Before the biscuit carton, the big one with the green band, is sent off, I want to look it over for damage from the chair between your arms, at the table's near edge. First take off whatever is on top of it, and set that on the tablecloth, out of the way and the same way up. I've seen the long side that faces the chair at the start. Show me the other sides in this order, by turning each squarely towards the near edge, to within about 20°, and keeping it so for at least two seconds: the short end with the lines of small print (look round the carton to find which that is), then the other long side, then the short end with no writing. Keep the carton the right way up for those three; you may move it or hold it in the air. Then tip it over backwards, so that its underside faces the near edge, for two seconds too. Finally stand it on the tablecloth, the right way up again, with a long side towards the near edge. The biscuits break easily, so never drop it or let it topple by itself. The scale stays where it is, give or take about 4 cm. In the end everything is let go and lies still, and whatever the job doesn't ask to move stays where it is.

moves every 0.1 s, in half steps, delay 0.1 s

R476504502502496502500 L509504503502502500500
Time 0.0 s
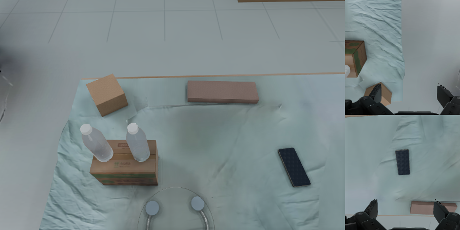C557 R630616288500588547400502498087 L374618280498589546400499498088

R454508506504492501500 L517506505504504499500
R419512510509486505500 L528510509508506499500
R403514513509484505500 L532510509508506499500
R382518512511480506500 L541514511510506498500
R375520514511480506500 L545514512512506498500
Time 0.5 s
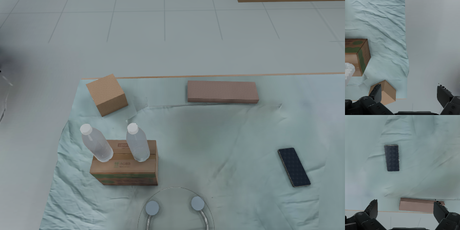C557 R616618290494586551401499489087 L379620282500587550400499501088

R369522515513478506500 L553518515514508498500
R367522515513478506500 L556518517516510497500
R369522515513478506500 L562520518516512497500
R369522515512478508500 L564522519516512497500
R369522515512478508500 L566522519516512497500
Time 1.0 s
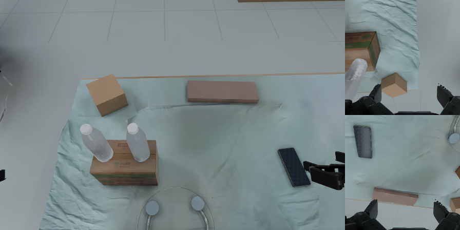C557 R586623293481579558404497472087 L391625285506580559400501509088

R367524515511478506500 L566522519518512497500
R369524515513478506500 L566522519518512497500
R369524515511478506500 L566522519518512497500
R369522515511478506500 L564522517515512495500
R367522515511480506500 L562522518515510495500
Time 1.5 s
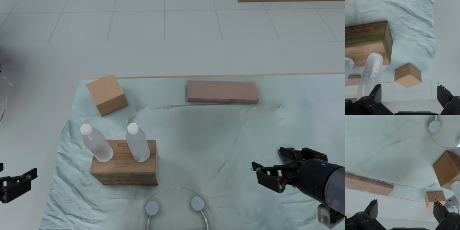C557 R556628296466572560411495456087 L406630290514572568402502518088

R369522515513480506500 L558520516514510498500
R368524513514478508500 L556520517514510498500
R368524513511478506500 L551518515512510498500
R368524513511478506500 L549518514512508498500
R371520515511480506500 L547516512512508498500
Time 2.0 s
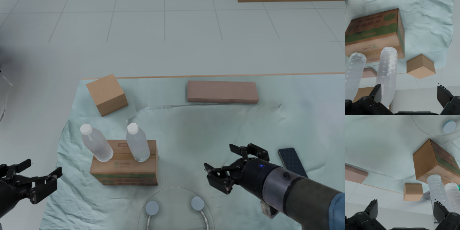C557 R526633300453564560420496441087 L419634293521564574404502526088

R376518514513478506500 L543516511512508498500
R386516512511480506500 L539514512510508498500
R395514512511482504500 L537514512510506500500
R408512510509486505500 L534512510508506499500
R419512510507488505500 L532512509508506499500
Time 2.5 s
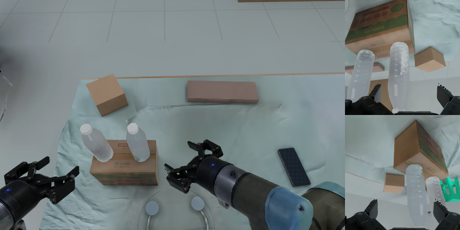C557 R500637302441557557430499429087 L428637296527557578405501532088

R432510508507488505500 L526508508506504499500
R438508507505490503500 L525510506506504499500
R464504502504494501500 L515506503
R484500501 L506504501
hold
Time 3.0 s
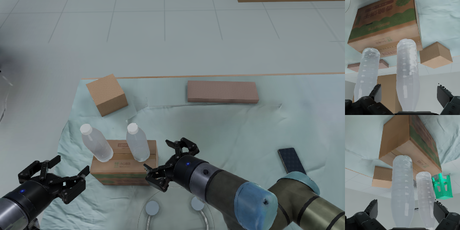C557 R487639304436553555435500424087 L434639297530553579406500535088

hold
hold
R484512515 L507512519
R471524530 L513524538
R453538545 L519538562
R447540548 L522540567
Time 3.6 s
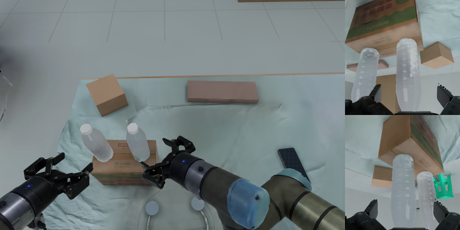C557 R484642307436553555435500424087 L435642302530553579406500535088

R447540546 L522540565
R454536540 L520536557
R463530533 L516528546
R468524528 L515524538
R477516518 L511518527
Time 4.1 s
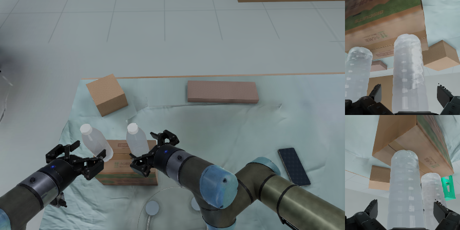C557 R474650316436553555435500424087 L439650314530553579406500535088

R482514513 L508514521
R491506508500500500460 L504506511500500500460
R495502505500500500460 L501502506500500500460
R498498500500500500460 L500498502500500500460
R498500500500500500460 L500498502500500500460
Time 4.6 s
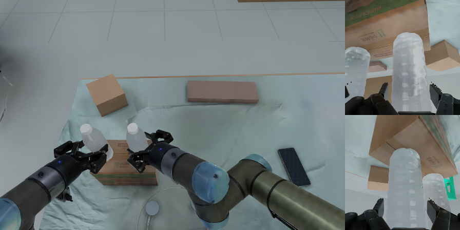C557 R471652319436553555435500424064 L441653318530553579406500535064

R498500500500500500460 L500498502500500500460
R500500500500500500460 L500498502500500500460
R500500500500500500460 L500498502500500500460
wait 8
R501480506 L498486500
R502462512 L496470503
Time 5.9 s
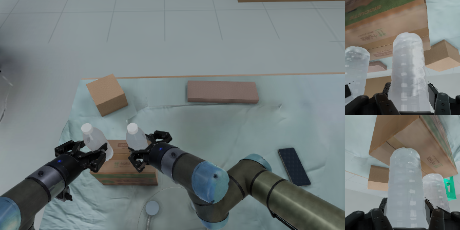C557 R471652319436553555435500424058 L441652318530554579406500535060

R510452547 L483460519
R518458578 L469462534
R526476613 L447474558
R528492623 L437486568
R529510633 L425500580
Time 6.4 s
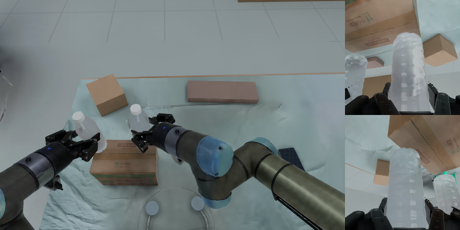C557 R474645333436553555435500424058 L434645325530554579406500535060

R529522631 L425504580
R528544627 L429522580
R527554621 L432538575
R527566617 L444566563
R526566615 L450578553
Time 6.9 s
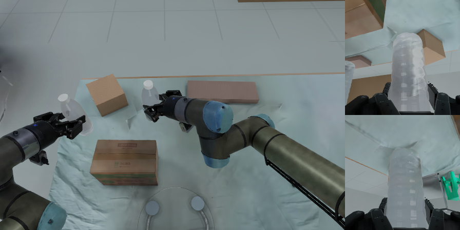C557 R480654361436554555435500424058 L418650343530554579406500535060

R526570615 L464594539
R526570613 L467596534
R526570611 L475594529
R526570611 L474590527
R524566603 L478578524
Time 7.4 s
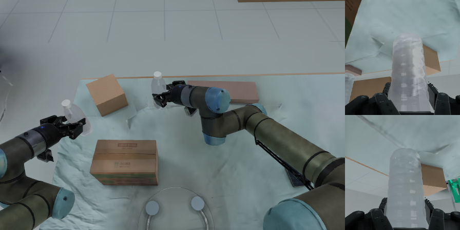C557 R486670387436553555435500424058 L410671352530554579406500535060

R523562597 L481574522
R520558582 L485564517
R517554574 L486558515
R514552554 L492548510
R510550543 L495544507
